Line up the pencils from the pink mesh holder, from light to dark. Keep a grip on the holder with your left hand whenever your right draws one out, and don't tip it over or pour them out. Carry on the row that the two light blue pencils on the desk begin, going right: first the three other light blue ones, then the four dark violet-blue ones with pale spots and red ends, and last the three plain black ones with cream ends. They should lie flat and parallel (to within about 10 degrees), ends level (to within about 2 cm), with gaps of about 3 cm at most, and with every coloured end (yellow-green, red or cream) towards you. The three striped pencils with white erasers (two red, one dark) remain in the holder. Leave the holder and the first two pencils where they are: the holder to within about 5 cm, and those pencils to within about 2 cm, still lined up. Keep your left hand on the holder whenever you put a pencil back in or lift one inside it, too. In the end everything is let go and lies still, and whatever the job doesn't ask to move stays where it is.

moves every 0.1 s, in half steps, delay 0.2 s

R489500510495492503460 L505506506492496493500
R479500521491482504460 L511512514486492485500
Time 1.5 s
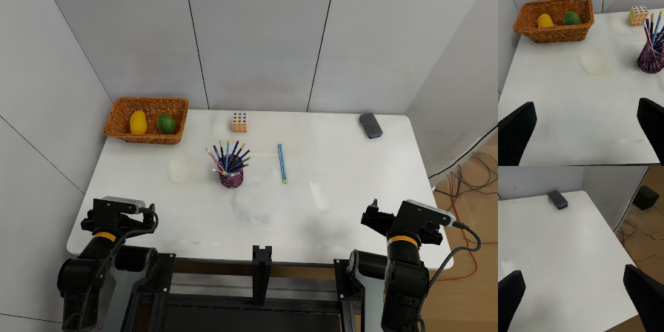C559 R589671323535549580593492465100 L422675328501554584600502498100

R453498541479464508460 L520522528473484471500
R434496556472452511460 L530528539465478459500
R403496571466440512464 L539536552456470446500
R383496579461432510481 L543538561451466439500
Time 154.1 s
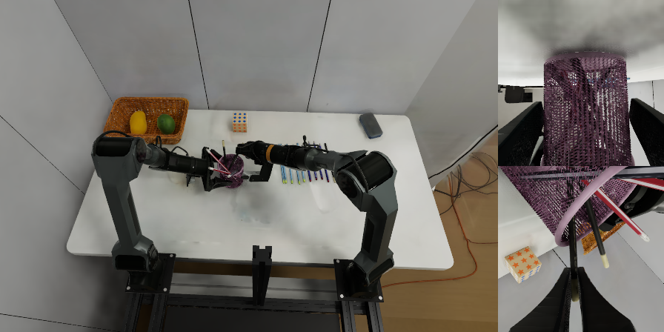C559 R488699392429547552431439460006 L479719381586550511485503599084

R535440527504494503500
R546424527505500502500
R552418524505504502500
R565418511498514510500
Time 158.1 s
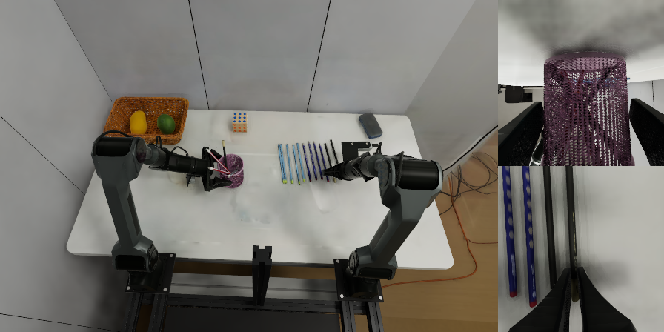C559 R577728384498590544600500506006 L479719381586550511485503599084

R497504495
R498502496
hold
hold
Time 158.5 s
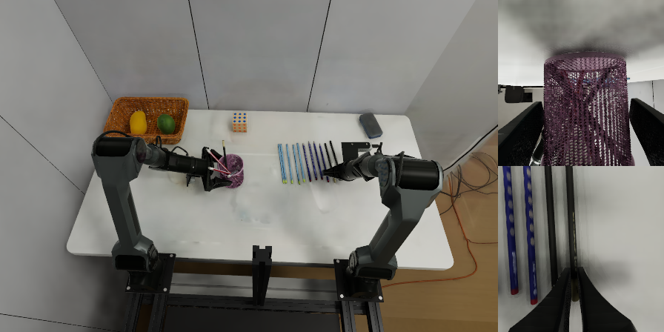C559 R577728383497590543600501506006 L479719381586550511485503599084

R499502498500500500514
R499502498500500500513
R499502498500500500507
hold
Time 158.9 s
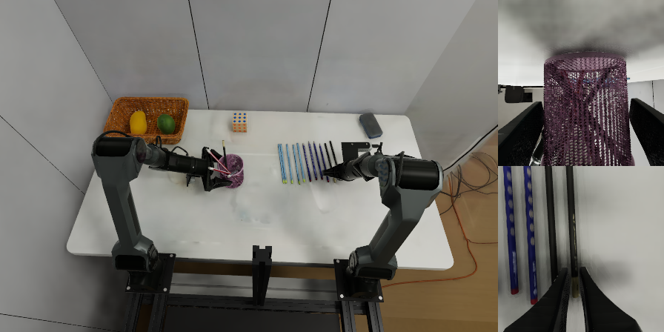C559 R577728383496590543600501506014 L479719381586550511485503599084

hold
hold
R500492500497508508500
R499482503497516517500
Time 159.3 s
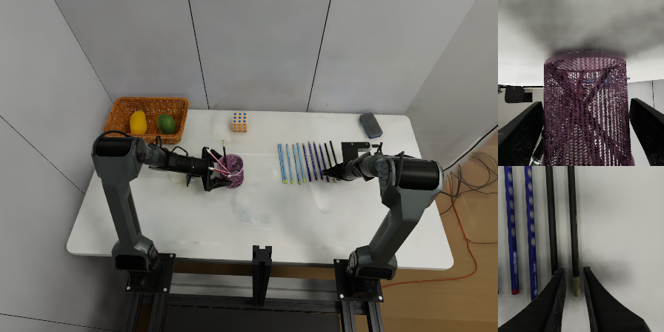C559 R577728384496590543600501506018 L479719381586550511485503599084

R493464508493532532500
R484446512490542545500
R460440513482552555500
R437444508477558562500
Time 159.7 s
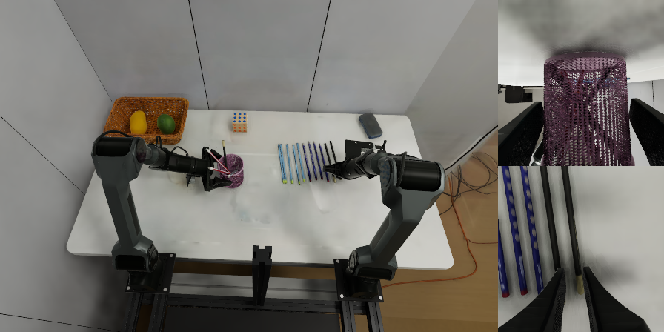C559 R576726384491591541599512495018 L479719381586550511485503599084

R413454504467560565500
R396460501462560565500
R379464503457558563500
R371470500453558563500
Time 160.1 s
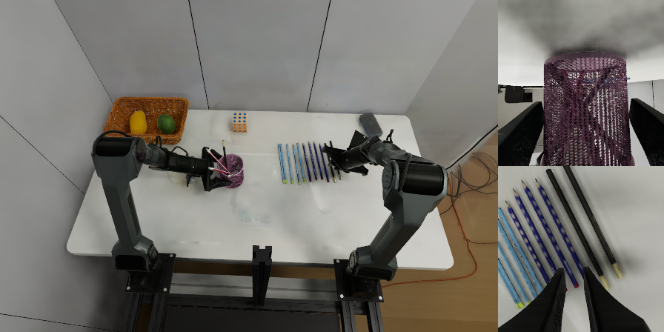C559 R567718386474590535583539460018 L479719381586550511485503599084

R366472498447558561500
R366472498445558560500
R364468499441556557500
R363468502440554556500
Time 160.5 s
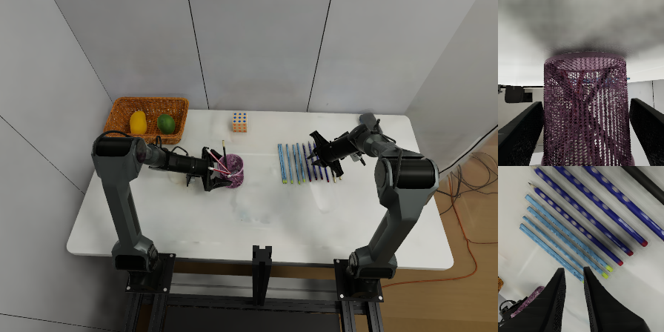C559 R544712387452584524543546423018 L479719381586550511485503599084

R360464501438554555500
R360462504435554554500
R360458504432552553500
R361456503430550552500
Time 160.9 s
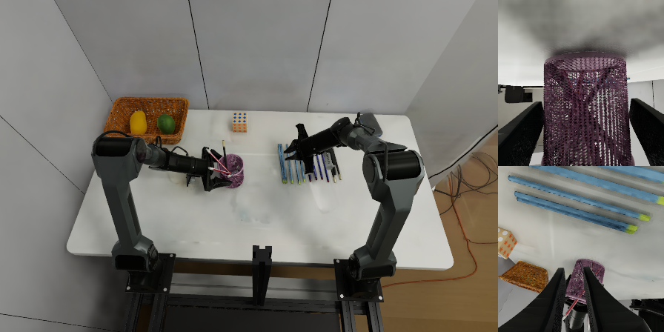C559 R525708389436575516509529405018 L479719381586550511485503599084

R362454504429548550500
R364452504426548549500
R373454504429544546500
R382454504432538544500
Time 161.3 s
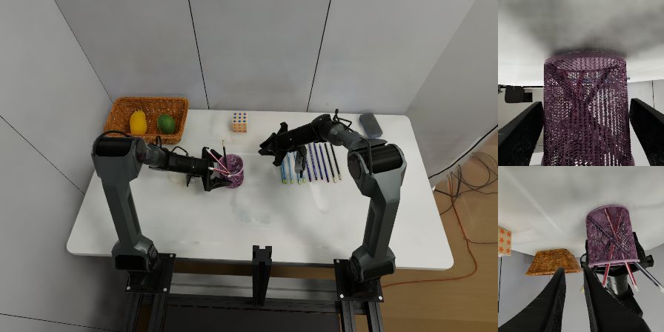C559 R503702391422561512477491403018 L479719381586550511485503599084

R408462502446530535500
R429470501458522527500
R457480499474512515500
R477488498486506509500
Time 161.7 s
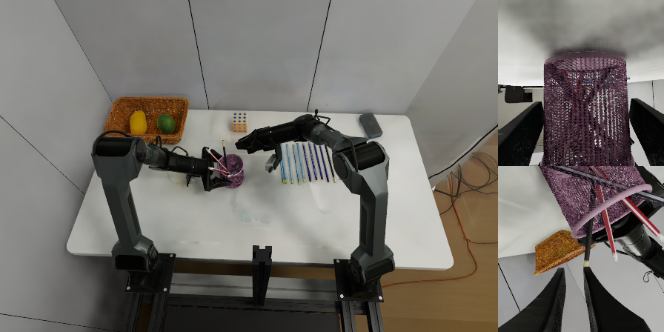C559 R485696393412546512463452421018 L479719381586550511485503599084

R490492498495502503500
R494494496
R495496498
R495496498
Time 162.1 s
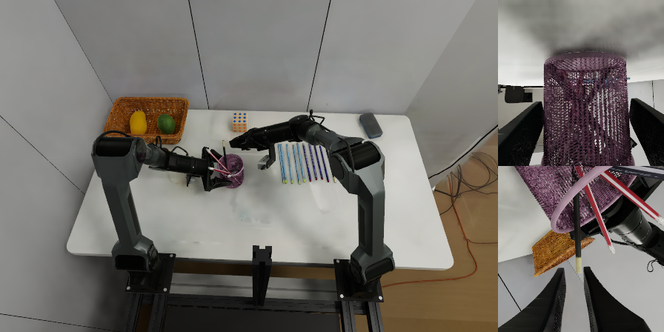C559 R483695393411545512463447424018 L479719381586550511485503599084

R495496498
R495496498
R496496497
R496498497
R496498497
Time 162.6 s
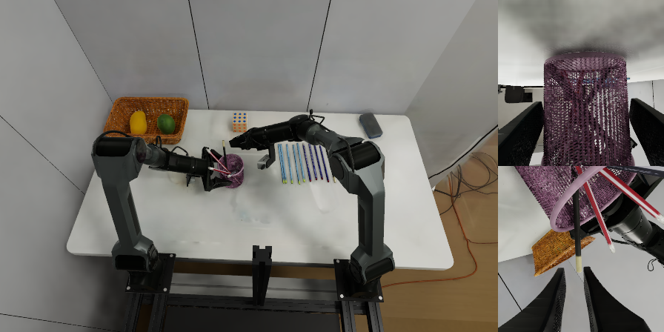C559 R482695394411544512463447424018 L479719381586550511485503599084

R496498497
R496498497
R496498497
R496498497
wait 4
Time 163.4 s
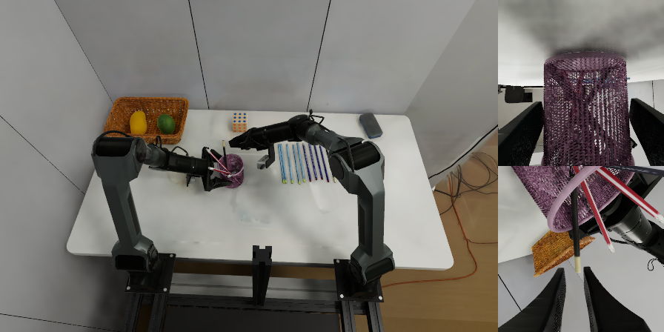C559 R482695393411544512463446425018 L479719381586550511485503599084

hold
R485504501501502502500
R470508501504502503500
R458514505
R454518507
R461518508
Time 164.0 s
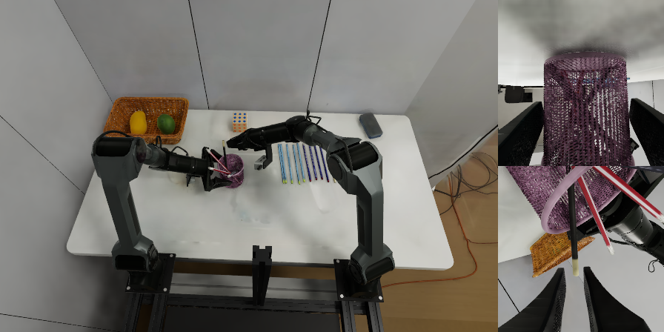C559 R479695393411544513463446424018 L479719381586550511485503599084

R468516507
R481510507
R491506504
R497502504
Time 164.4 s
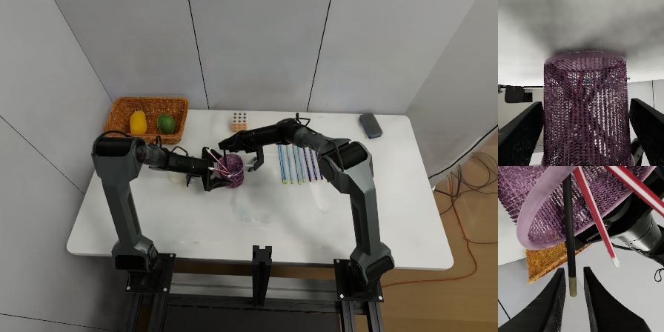C559 R472698394411544513463447424018 L479719381586550511485503599084

hold
hold
R499500503501500502495
R499502503501500502495
R501502502501500502493
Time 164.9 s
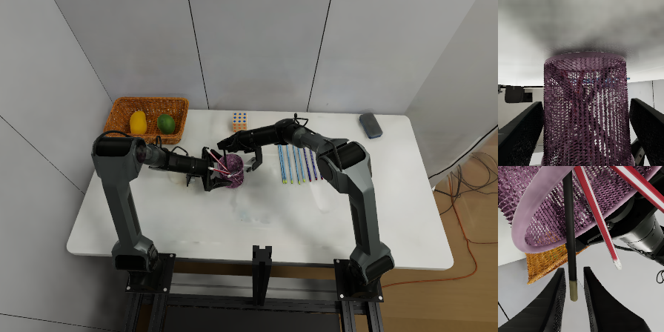C559 R472698394411544513463447424017 L479719381586550511485503599084

R500500500501500502494
R500500500500500500495
R500502500500500500495
R502502499498500501495
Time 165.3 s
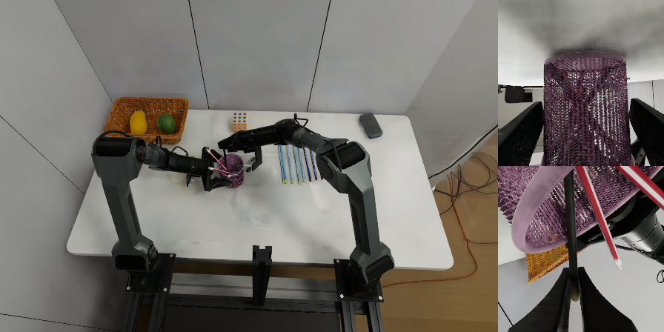C559 R472698394411543513463447424006 L479719381586550511485503599084

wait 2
R500502500500500500506
R498486510499496503500
R494472521497494504500
R492452533498492505500
R497438544499494507500
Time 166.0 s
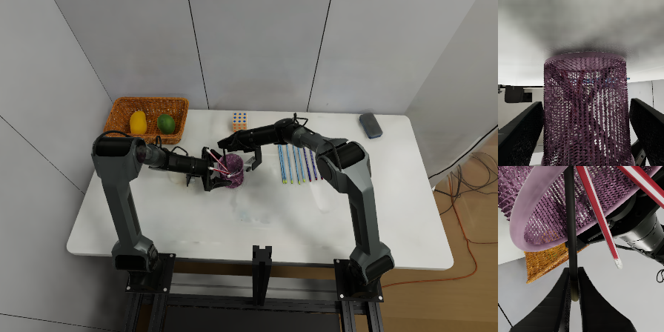C559 R471697395410542512465447423006 L479719381586550512485504599084

R508424539502494508500
R514416529504494509500
R526410512512490506500
R535404499521488501500
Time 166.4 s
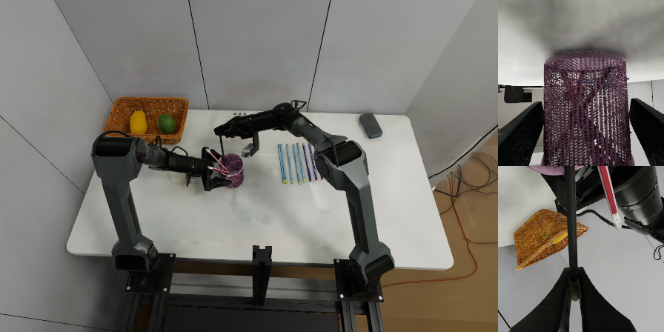C559 R470687401408538510469446422006 L479719381586550512485504599084

R547402486530486494500
R557402481538486491500
R566430477545482483500
R575460475549480476500
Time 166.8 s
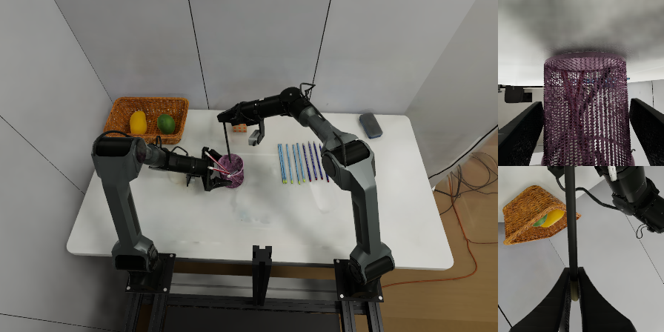C559 R474673402408537509474455415006 L479719381586550511485504599084

R596508474556472464500
R612544470560468453500
R628574471563460447500
R635588472563454443500
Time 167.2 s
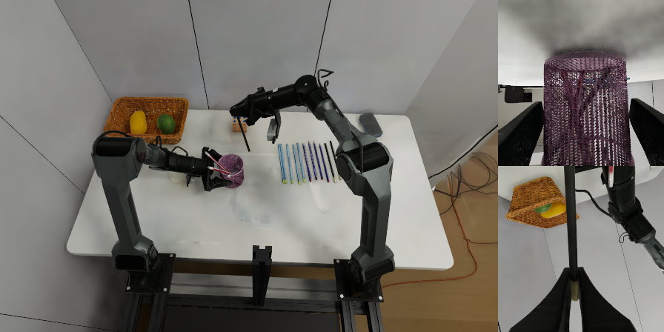C559 R486666398412546510480484403006 L479719381586550511485504599084

R640596472561448442500
R643598473557446443500
R644596472550442447500
R647594473545440447500
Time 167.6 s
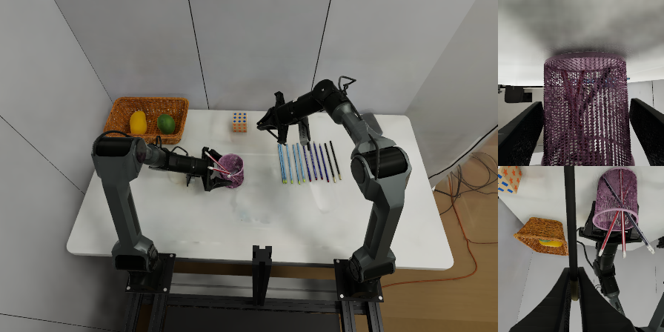C559 R507679394427567509506520402006 L479719381586550511485504599084

R650588474540436450500
R652586473536434449500
R654582474531430449500
R656580473527428451500
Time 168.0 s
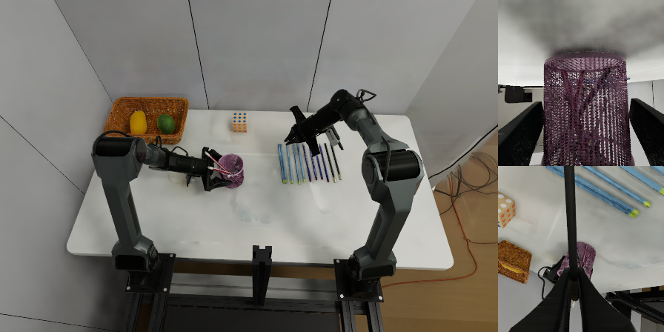C559 R530694390445583506544535417006 L479719381586550511485503599084

R656578478525426450500
R657580480523424451500
R653582481520422450500
R650586483517422452500
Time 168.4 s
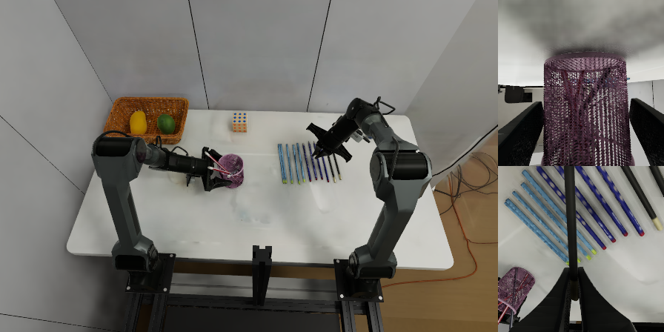C559 R558708386469595501583528452006 L479719381586550511485503599084

R622580485513430458500
R599572488511438463500
R564560494508454471500
R540550496509466478500
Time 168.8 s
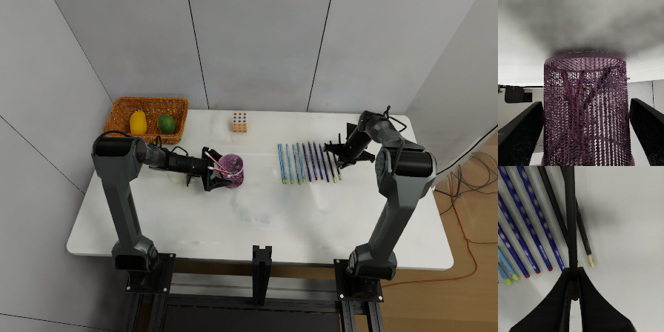C559 R576719384488599501598512486006 L479719381586550511485503599084

R523540498506480486500
R513534498506486488500
R507524497504490494500
R505514496502494495500
